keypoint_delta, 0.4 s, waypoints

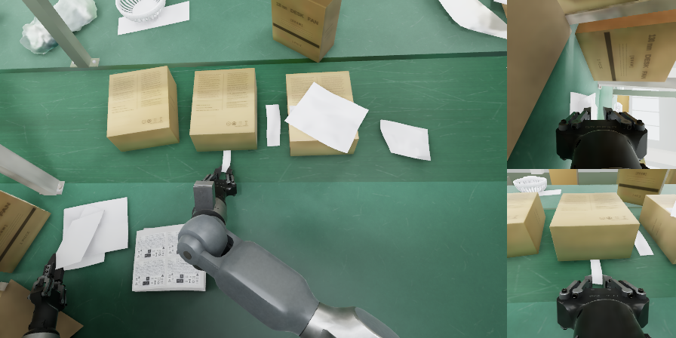R -150 853 370, 5 61 79, 100 0 -6, 20. L -556 820 125, -22 30 93, -7 -96 29, 23. Camera 872, -8 92 39, 100 9 0

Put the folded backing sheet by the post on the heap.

R498480469506499499493499500 L500500500499496502500505499
